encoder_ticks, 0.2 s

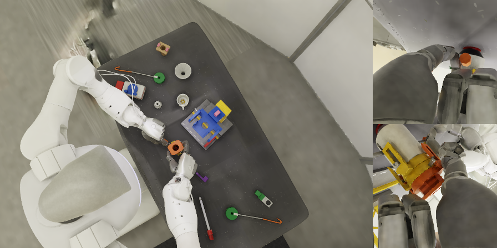R joints 97 -43 -42 114 -62 -35 -16, 376 2 103, -6 67 -74, -100 -3 5, 67, tips -56 -59 199, -55 -139 198, -23 -77 97, -4 -81 91, 15 -88 82. L joints 88 -49 -48 105 -102 -38 -5, 327 63 34, 1 -52 -85, 82 -48 31, 0, tips -36 94 188, -38 99 189, -21 75 100, -1 76 94, 18 83 84. Camera 385 -87 1322, 8 14 -99, 87 -50 0
3147,1556,1572,3341,1346,1651,1866,67,-56,-59,199,-55,-139,198,-23,-77,97,-4,-81,91,15,-88,82,3048,1493,1500,3243,887,1617,1993,0,-36,94,188,-38,99,189,-21,75,100,-1,76,94,18,83,84

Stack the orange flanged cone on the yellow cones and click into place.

3153,1557,1575,3301,1352,1717,1954,24,-56,-59,199,-55,-139,198,-23,-77,97,-4,-81,91,15,-88,82,3048,1493,1500,3243,887,1618,1993,0,-36,94,188,-38,100,189,-21,75,100,-1,76,94,18,83,84
